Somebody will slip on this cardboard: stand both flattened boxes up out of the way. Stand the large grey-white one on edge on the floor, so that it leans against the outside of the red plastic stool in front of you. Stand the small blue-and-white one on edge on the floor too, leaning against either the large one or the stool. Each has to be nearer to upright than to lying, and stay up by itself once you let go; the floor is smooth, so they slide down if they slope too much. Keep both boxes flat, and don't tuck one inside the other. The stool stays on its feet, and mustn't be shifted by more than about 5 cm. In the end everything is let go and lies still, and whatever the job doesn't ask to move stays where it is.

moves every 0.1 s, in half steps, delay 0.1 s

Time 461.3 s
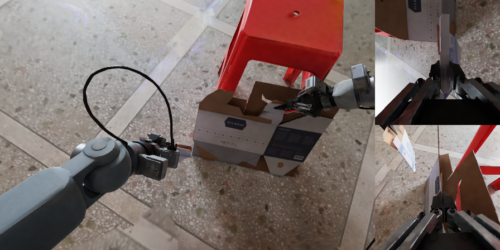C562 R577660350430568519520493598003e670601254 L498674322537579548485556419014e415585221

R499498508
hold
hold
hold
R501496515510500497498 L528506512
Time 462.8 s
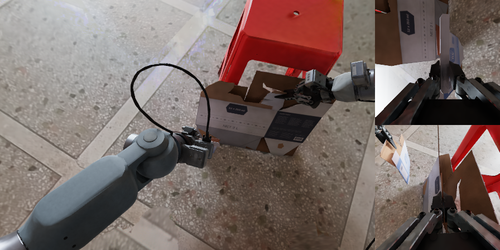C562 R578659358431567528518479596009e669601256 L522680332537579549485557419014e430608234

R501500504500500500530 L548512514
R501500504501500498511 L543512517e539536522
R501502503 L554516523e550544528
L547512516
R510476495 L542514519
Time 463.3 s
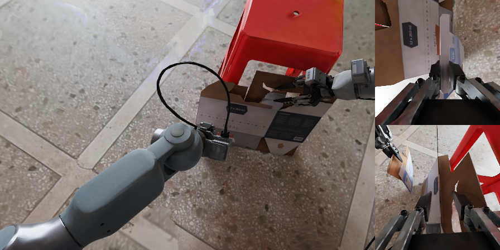C562 R578658359431567528518478596039e670600256 L535684336538579548485557419014e439617241

R523450489 L550516528
R518454496 L545510518
R522458486 L529510525
R528456467 L532514536e547526525
R525468477 L527508526e540524514
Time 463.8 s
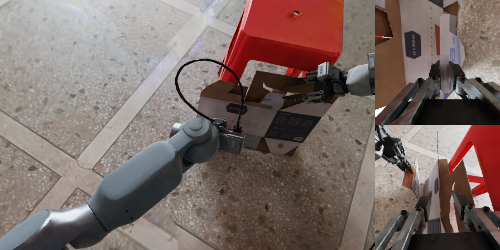C562 R585647355431567528518478596039e674596252 L545687343537579548485557419014e448622248

R522480467500500500508 L514508528
R530484449497500501508 L507510541
R534484457500502500506 L512504540
R529486453500500500508 L508506539
R531488441500498500507 L507510541
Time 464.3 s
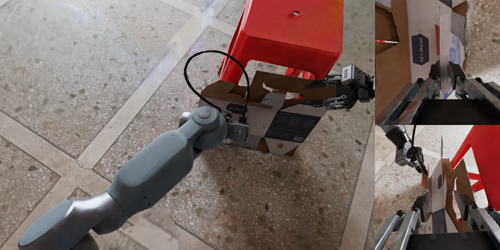C562 R591642346431567528518478596048e681590242 L548688351538579548485557419014e455624252

R539490444500500500505 L507510541
R531492447500500500508e523472446 L503510533
R526494454498500499507e518476455 L503510522
R519494462498500499505 L503510516
R517496470 L504506512
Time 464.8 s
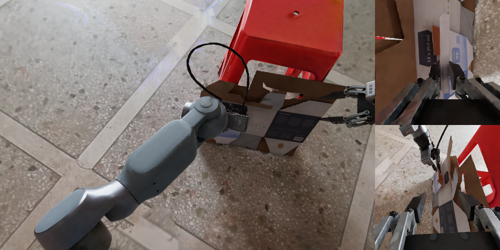C562 R599640335431567528518478596059e687582231 L549691358537579548485557419014e460625257

R513498475 L505504510
R512500479 L503504510
R507500486 L504502508
R503500492 L504506506
L504508506
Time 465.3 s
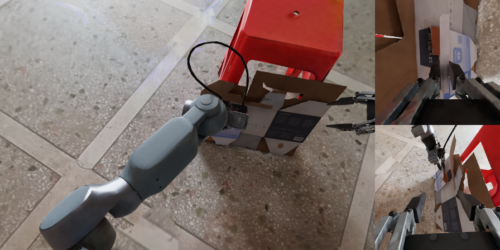C562 R602639331431567528518478596059e689578227 L550692360537579548485557419014e461625258

L504512508
L503512510
L502508505
hold
hold
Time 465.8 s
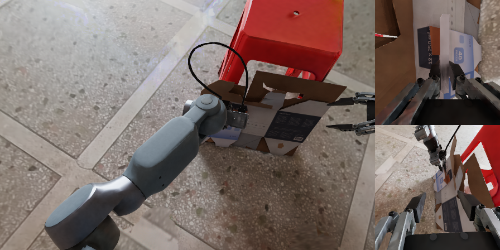C562 R602639330431567528518479596059e689578227 L550694362537579548485557419014e463625259

hold
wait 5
L500498500500500500531
L500498500500500500531
L500498500500500500526
L498496499500500500509
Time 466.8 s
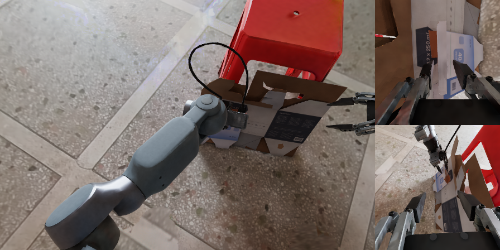C562 R602639330431567528518479596059e689578227 L550694361537579548485557419039e462625258

L491480489
L482464479
L471450473
L467446472
L454440474500500500509
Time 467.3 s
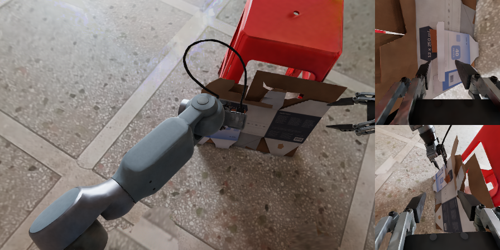C562 R602639330431567528518479596059e689578227 L546687357537579548485556419043e456623256

L444436472500500500509
L436434478501500498514
L434436477501500498510
L460460486502500501506
L489484494
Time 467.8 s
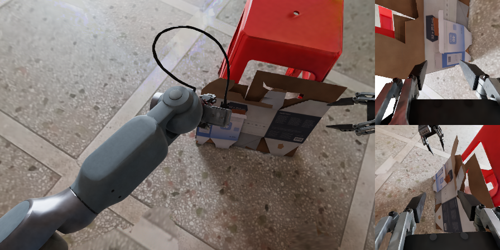C562 R602639330431567528518479596059e689578227 L530672352537579549485557419059e443616250

L504500495
L499504497
hold
hold
hold
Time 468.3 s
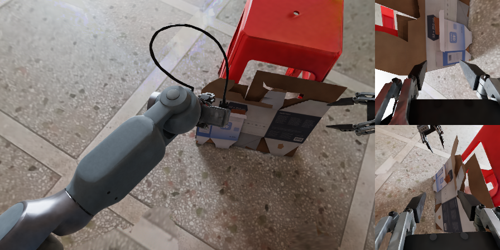C562 R602639330431567528518479596059e689578227 L531672351537579548485557419059e442615249

hold
hold
hold
hold
hold
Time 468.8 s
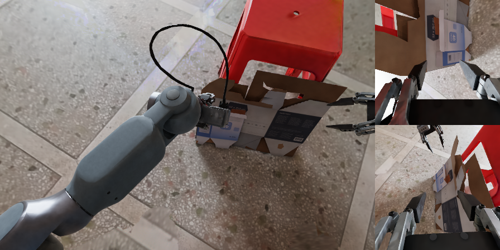C562 R602639330431567528518479596059e689578227 L531672351537579548485557419059e442616249

hold
hold
hold
hold
hold
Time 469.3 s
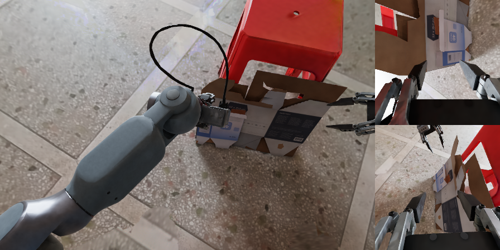C562 R602639330431567528518479596059e689578227 L531672351537579548485557419059e442616249

done
